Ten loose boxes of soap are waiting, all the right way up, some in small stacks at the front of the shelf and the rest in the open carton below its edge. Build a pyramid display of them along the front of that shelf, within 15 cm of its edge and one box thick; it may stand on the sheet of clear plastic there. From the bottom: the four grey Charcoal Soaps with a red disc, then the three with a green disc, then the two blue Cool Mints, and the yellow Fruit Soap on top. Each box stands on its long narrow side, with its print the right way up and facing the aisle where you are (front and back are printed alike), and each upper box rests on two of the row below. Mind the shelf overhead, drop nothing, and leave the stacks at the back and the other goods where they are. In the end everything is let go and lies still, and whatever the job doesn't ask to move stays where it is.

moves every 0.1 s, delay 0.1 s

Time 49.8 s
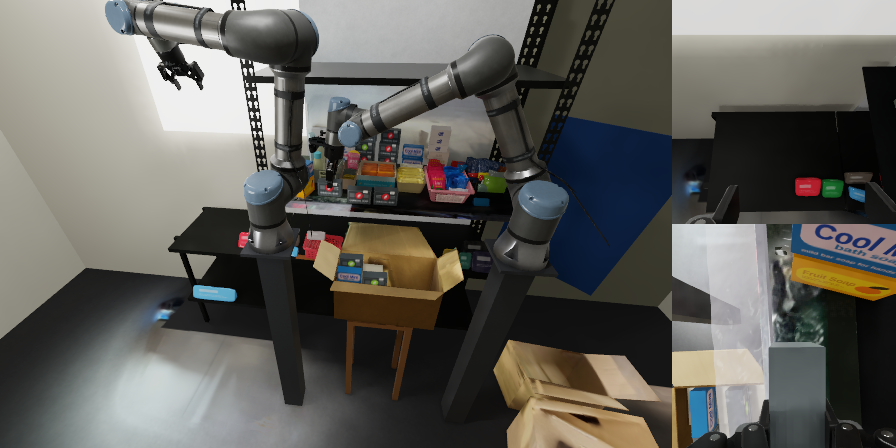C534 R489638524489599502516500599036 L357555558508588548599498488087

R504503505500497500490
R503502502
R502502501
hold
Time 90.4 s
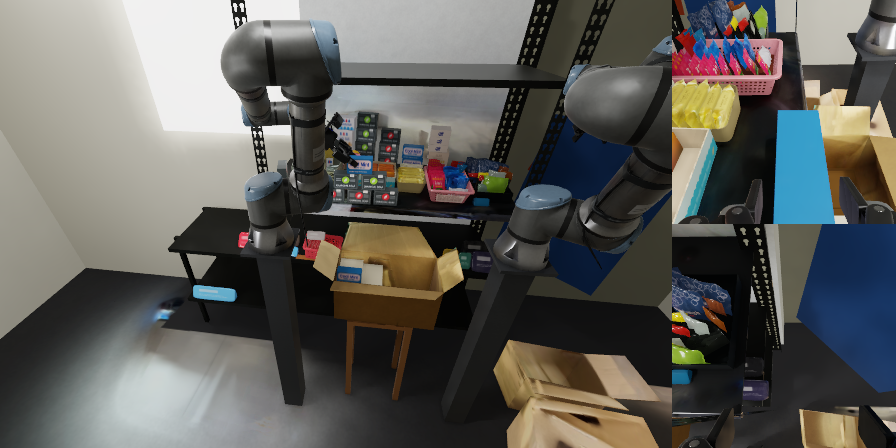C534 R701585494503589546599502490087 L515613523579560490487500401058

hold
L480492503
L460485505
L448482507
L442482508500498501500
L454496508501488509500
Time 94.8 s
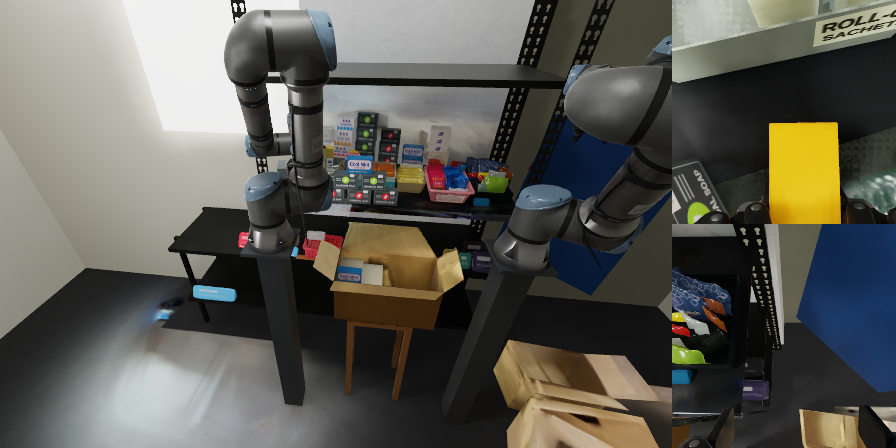C534 R701585494503589546599502490087 L460647541500597525590510459040

L500501499500500500460
L500501499500500500460
hold
hold
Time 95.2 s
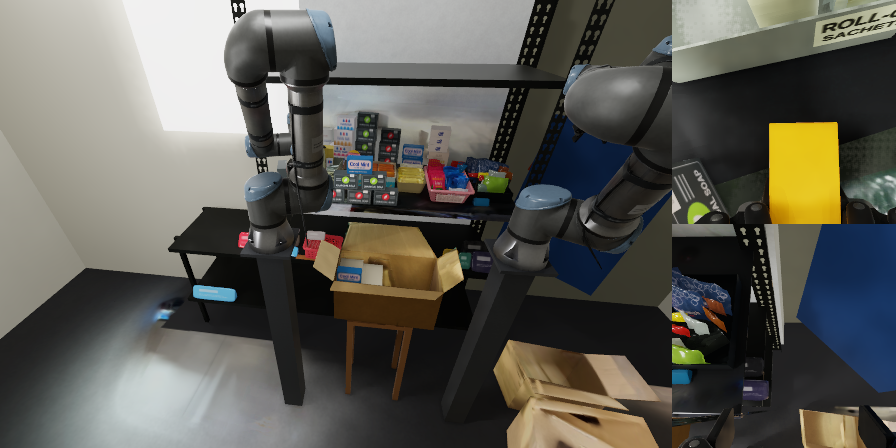C534 R701585494503589546599502490087 L460647541500597525590510459040

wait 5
L501488491499499500490
L501475483499497500490
L503470462499493500490
L505469444499490500490
L513473422499487500490
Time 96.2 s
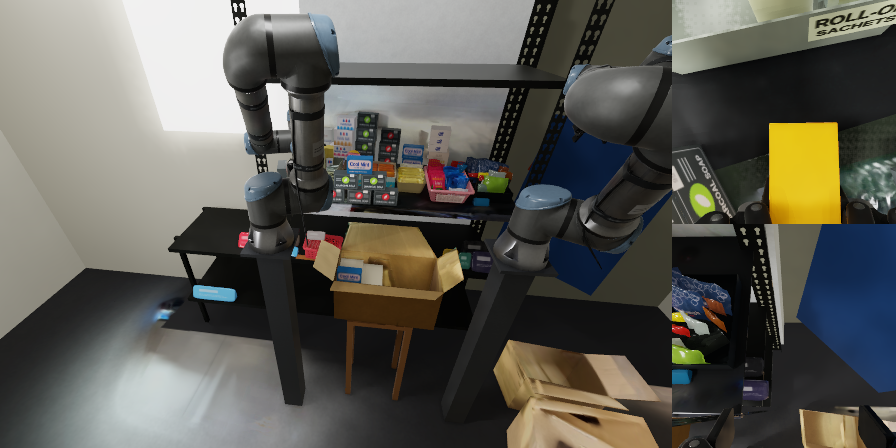C534 R701585494503589546599502490087 L461643537500597524591510461040

L520478404499485500490
L532482407499487500490
L541485414499490500490
L555490428499493499490
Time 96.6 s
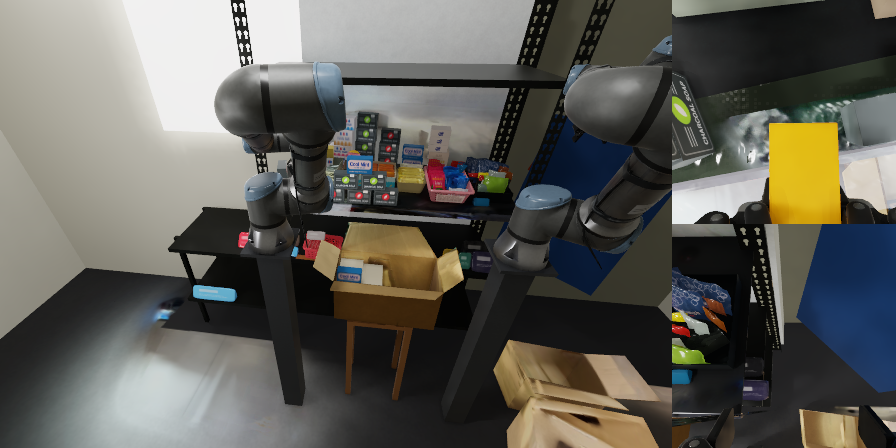C534 R701585494503589546599502490087 L466637517497597523595510471039

L568492438499495499490
L587495450499498498490
L603497458
L612499468499501497490
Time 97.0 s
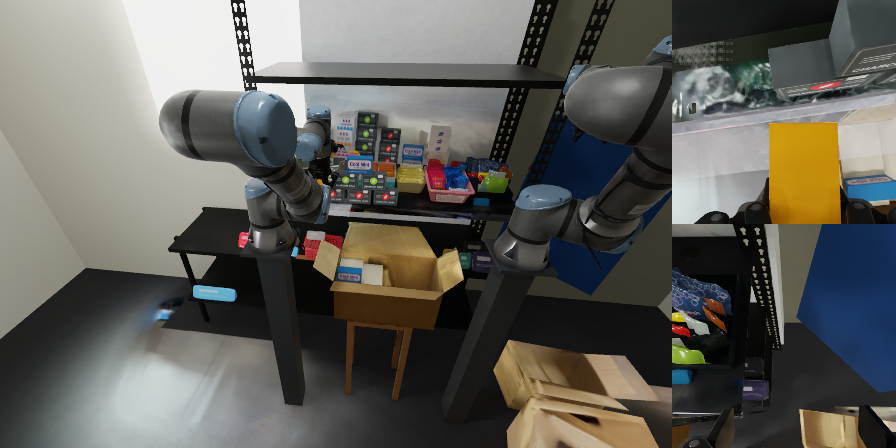C534 R701585494503589546599502490087 L482635502497598522597509475039

L616501474500501497490
L617502478500501497490
L617503481500500497490
L616504484500500497490
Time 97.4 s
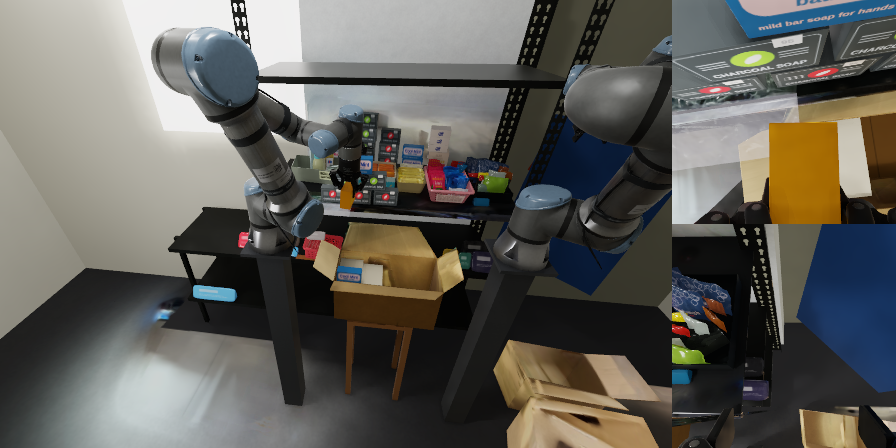C534 R701585494503589546599502490087 L508634496499598521597506475039

L616504487500499497490
L616505494500498497490
L616506500500497497490
L609507513500496497490
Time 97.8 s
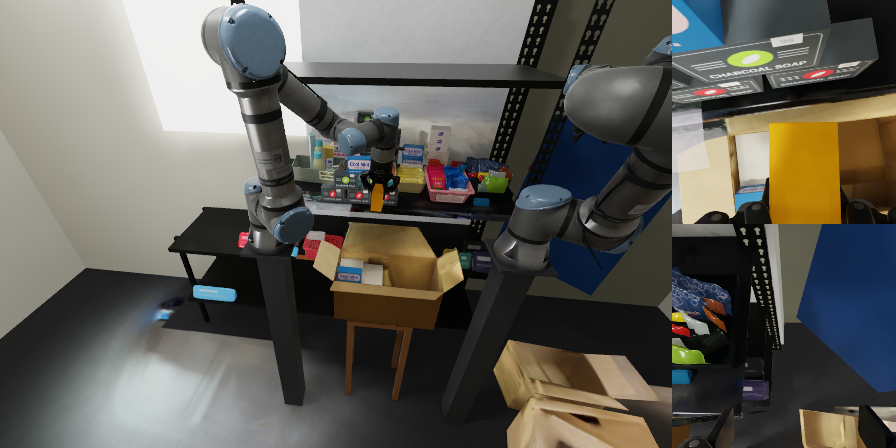C534 R701585494503589546599502490087 L536635493501598521597504475039

L601508525500495497490
L586509539501494497490
L572510551501494498490
L556511561501493498490
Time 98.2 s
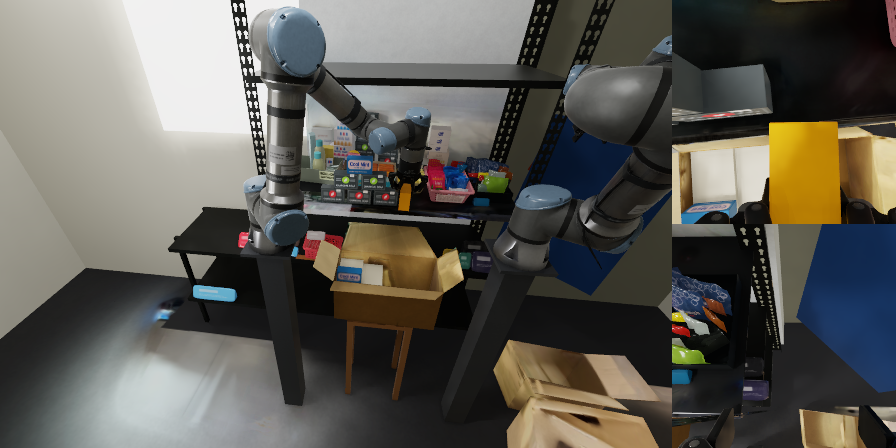C534 R701585494503589546599502490087 L560637499503598521598502479039

L543511568501492498490
L529509558501493499490
L518508546500495499490
L510506531500497499490
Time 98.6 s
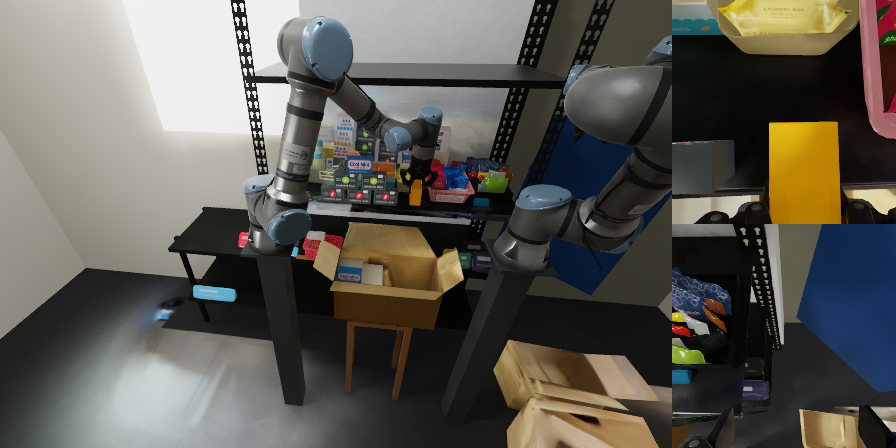C534 R701585494503589546599502490087 L572639513503597522599501485039

L506506520
L503504512
L502503507
L501501504
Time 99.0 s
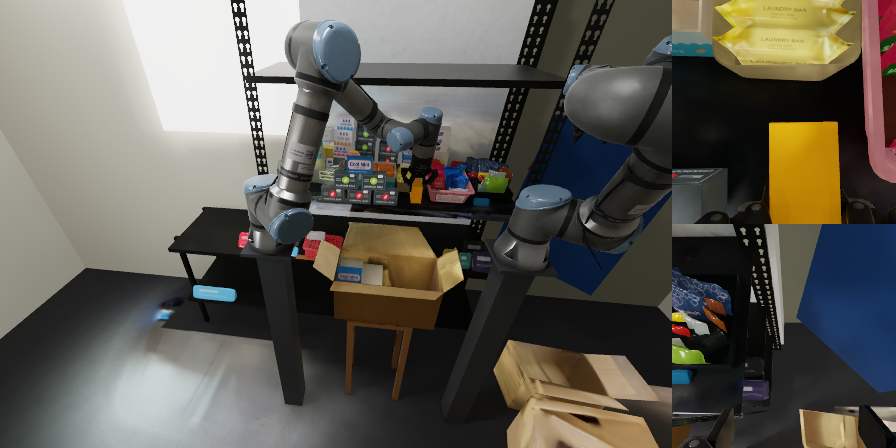C534 R701585494503589546599502490087 L573641519503597523599500487039

L501500502
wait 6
L500506500
L500512500
L500517500
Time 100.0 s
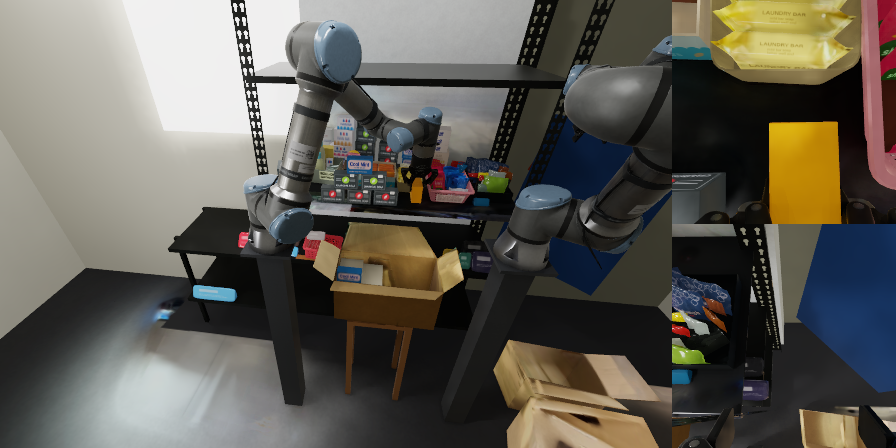C534 R701585494503589546599502490087 L574641520503597523599500487039

L499520499
L499518499
L499516499
L499511499
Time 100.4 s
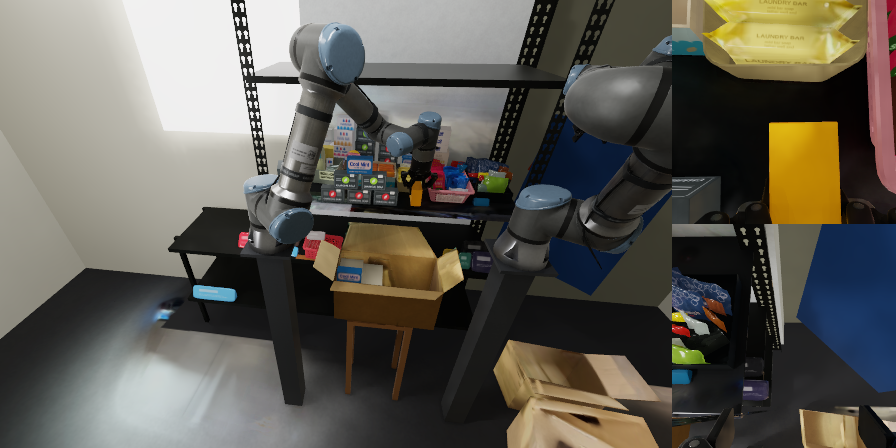C534 R701585494503589546599502490087 L574645520503597523599500487039

L499508499
L499505499500499501523
L499503499500499501523
L499502499500499501523
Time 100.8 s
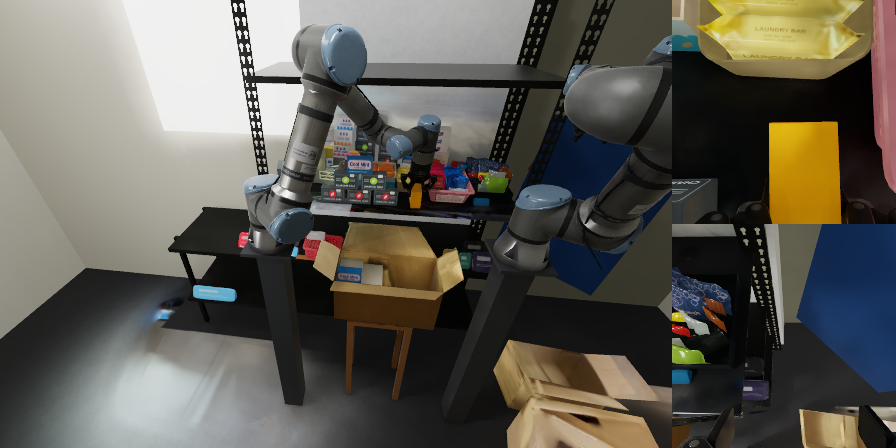C534 R701585494503589546599502490087 L574647520503597522599500487039

L499501500500500500523
L500501500500500500521
L500500500500500500506
hold
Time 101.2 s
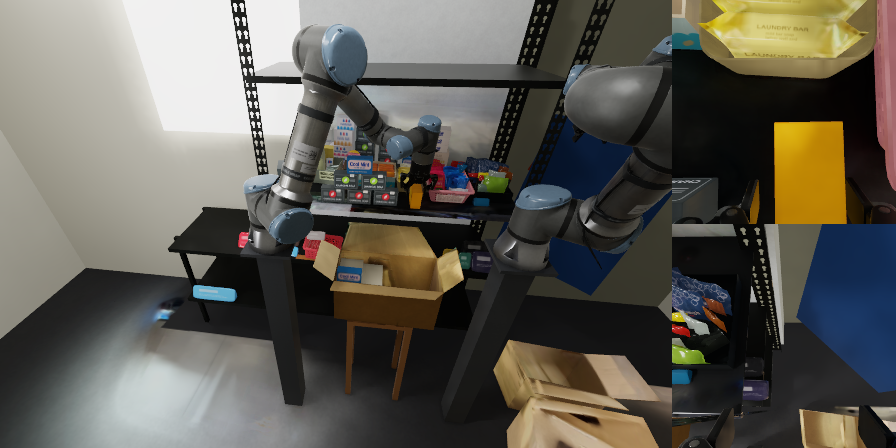C534 R701585494503589546599502490087 L574647520502597523599500488062

hold
L499479495
L498458489
L495445485
L494439483
L474451472501498503500
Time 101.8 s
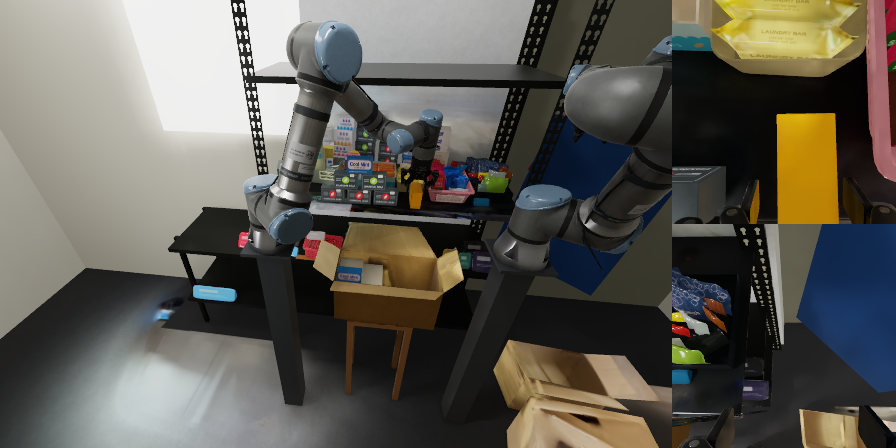C534 R701585494503589546599502490087 L573641518502597522599501488062

L455464462501497506500
L425473456501496510500
L401479454501496513500
L386481466502496514500
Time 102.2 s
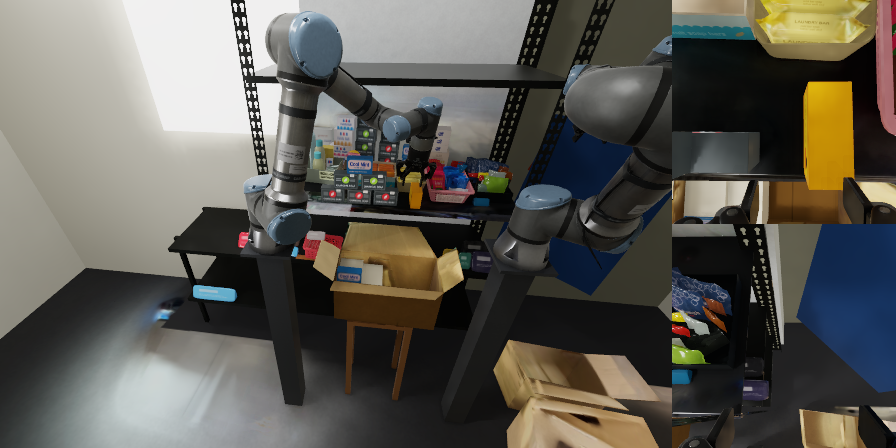C534 R701585494503589546599502490087 L564631510497597523599505490062

L378482478502497515500
L375483492502497515500
L374483502501498515500
L375483509501497515500
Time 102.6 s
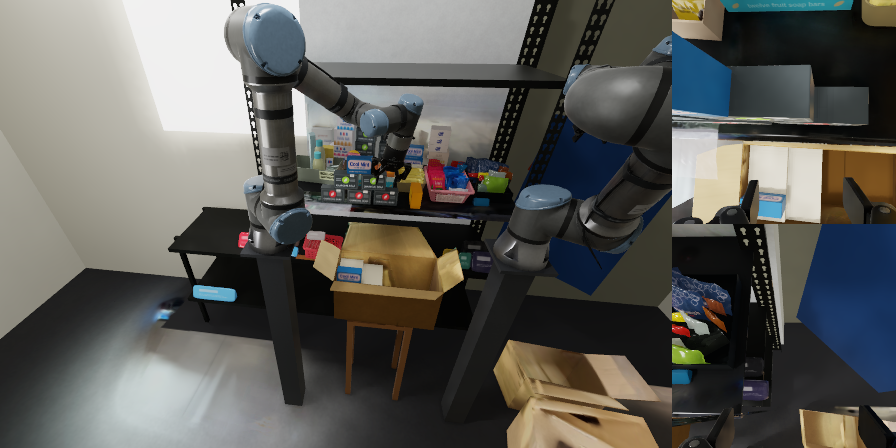C534 R701585494503589546599502490087 L535626503485596524598517492062

L375484513501497515500
L376484517502497515500
L376485519502496515500
L377487525502496516500
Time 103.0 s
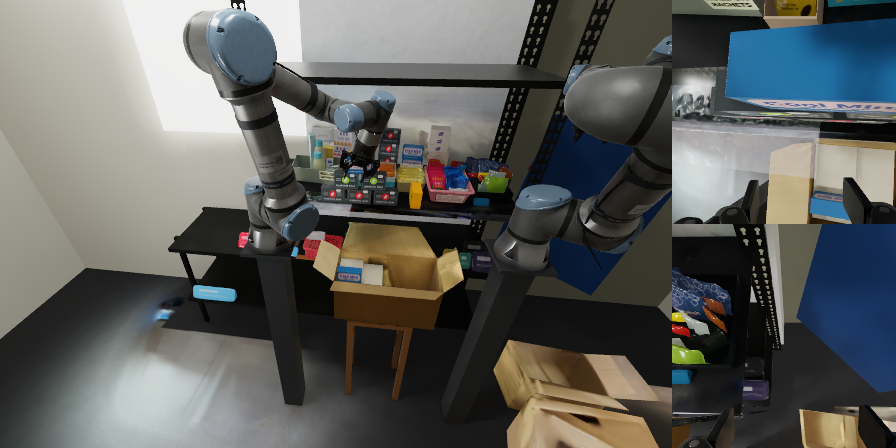C534 R701585494503589546599502490087 L506622506472593524595530495062

L378489530502495516500
L380492538502493517500
L382495545502492517500
L389498551501492516500
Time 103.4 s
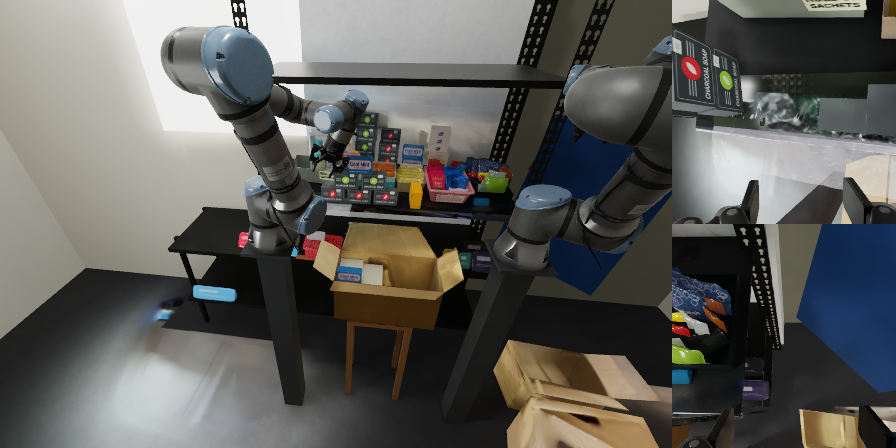C534 R701585494503589546599502490087 L476620513459588524591542499062

L395500553501492515500
L415501548501493512500
L432503541501495509500
L453504531501497506500
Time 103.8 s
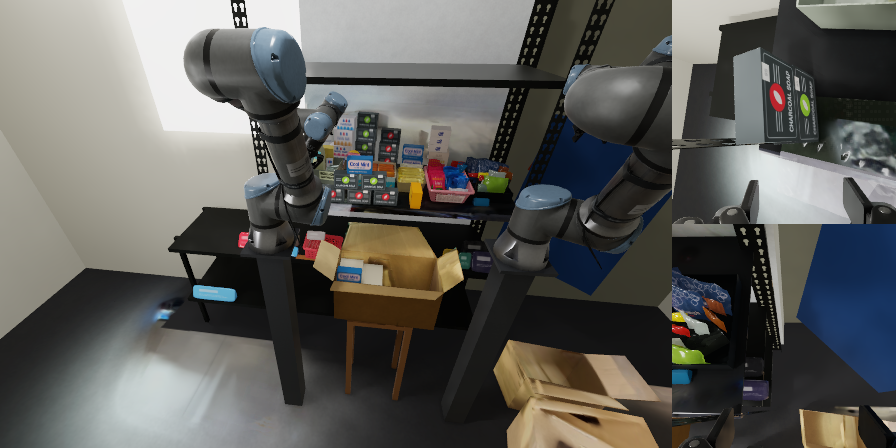C534 R701585494503589546599502490087 L452619526447582522585553505062

L469505524500498504500
L482504516
L490502510
L495501505
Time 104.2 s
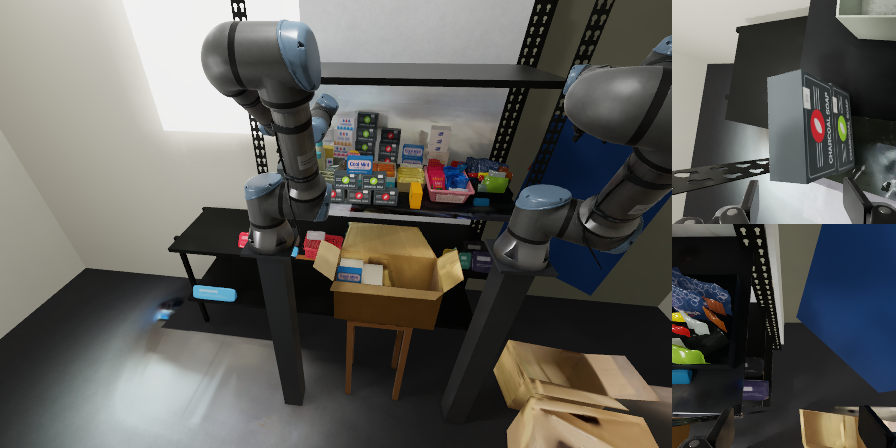C534 R701585494503589546599502490087 L443621532444580521582556507062

L497500503
L499499502
hold
hold
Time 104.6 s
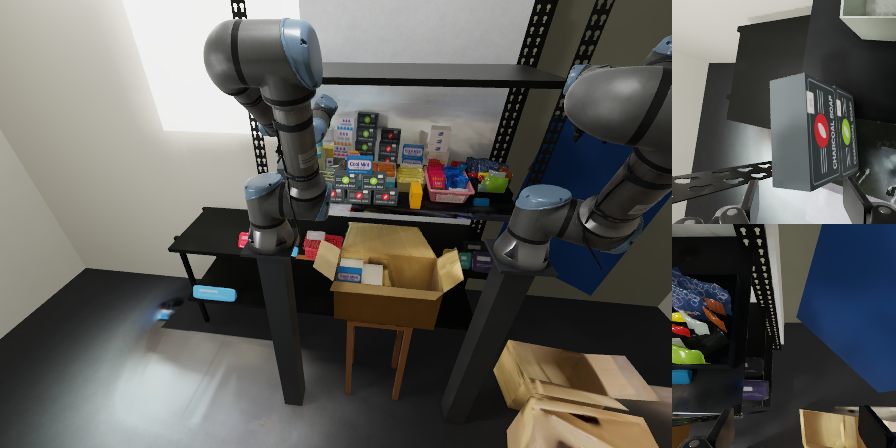C534 R701585494503589546599502490087 L442621533443580521582557507062

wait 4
L490509516501499492500
L480518533502499483500
L477529544502498470500
L477537550502498459500
L486535539501498460500
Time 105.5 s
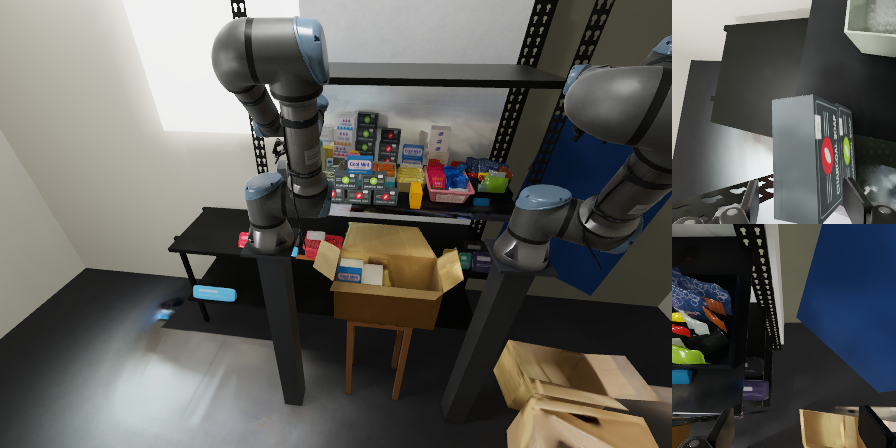C534 R701585494503589546599502490087 L438624539453586521588546509062

L494530527500498465500
L500521517500499474500
L503516509499499481500
L504512504499500487500
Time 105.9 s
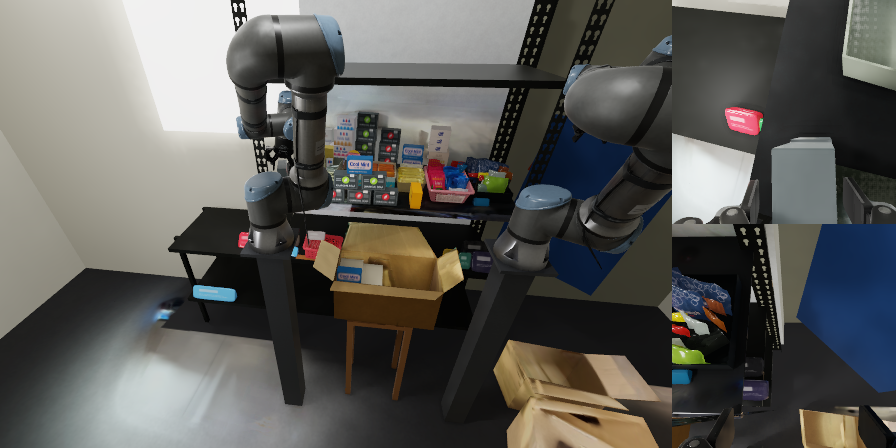C534 R701585494503589546599502490087 L436632546480596521598518511062

L503509502499500490500
L503506501499500493460
L502503501499500496460
L501502500499500497460
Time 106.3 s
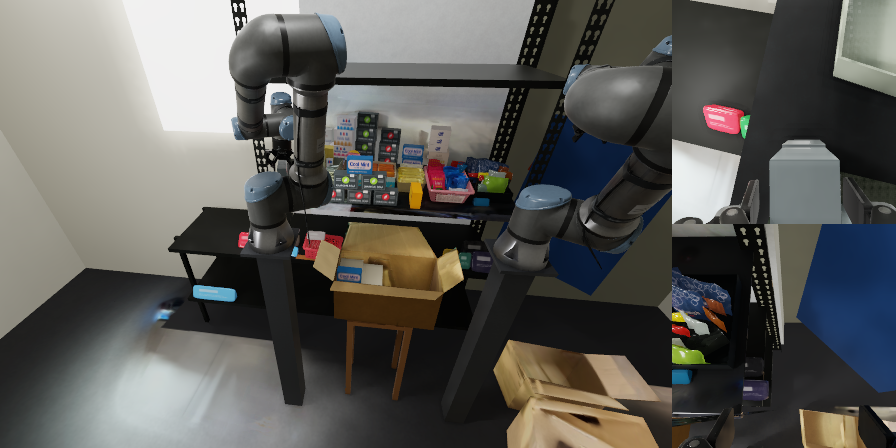C534 R701585494503589546599502490087 L437634547489597520599509511062

L501501500
L501500500500500499460
L501500500500500500462
L501500500500500500462
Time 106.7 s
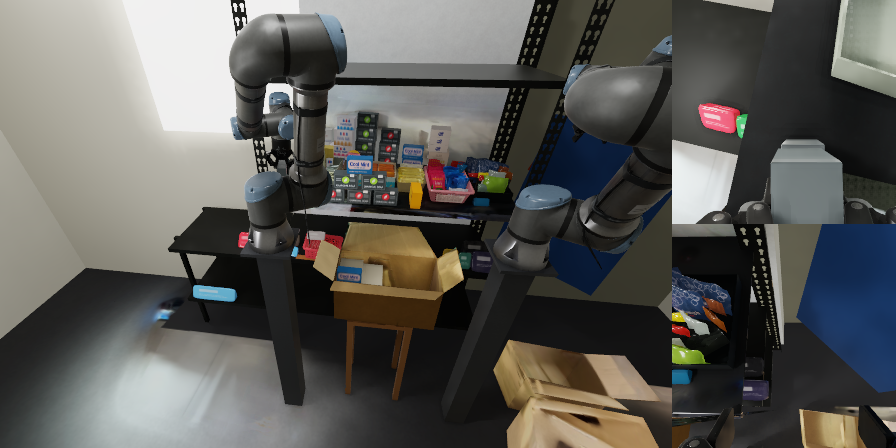C534 R701585494503589546599502490087 L437635547491598520599507511038

L500500500500500500462
L510492492501507500490
L520484485501513500490
L526488478502526500490
L529496473503536500490
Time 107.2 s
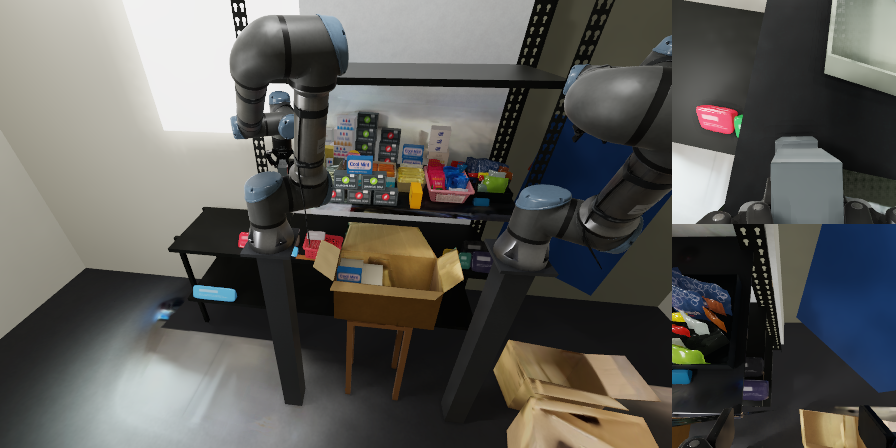C534 R701585494503589546599502490087 L439633546492598520600507506038

L534495466503545500490
L538492461503551499490
L545497461501559498490
L551503463500565498490
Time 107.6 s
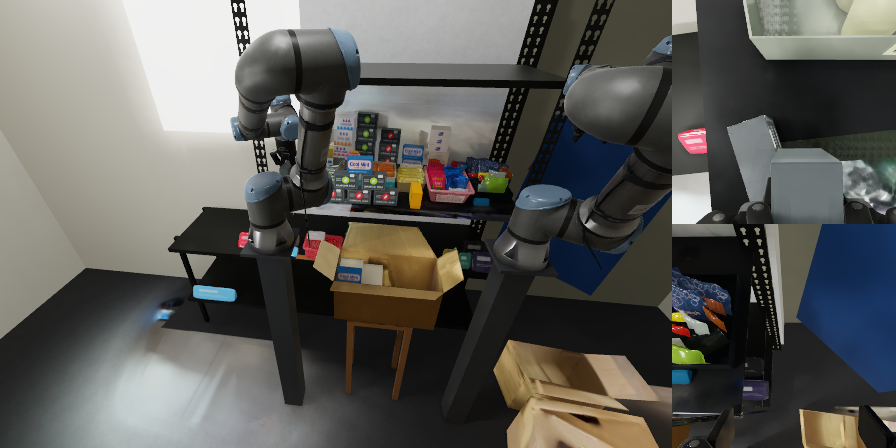C534 R701585494503589546599502490087 L447631539500597524596507472038

L552513470498570498490
L550521476497573498490
L544525483496574499490
L537528487496574499490
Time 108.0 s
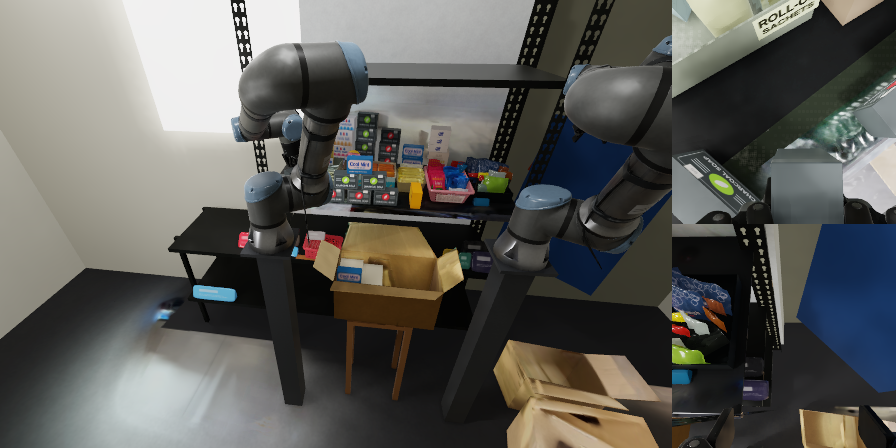C534 R701585494503589546599502490087 L459634531514597518566504425038

L527526493497568500490
L518525496497561500490
L511520498498548501490
L506516500498536501490
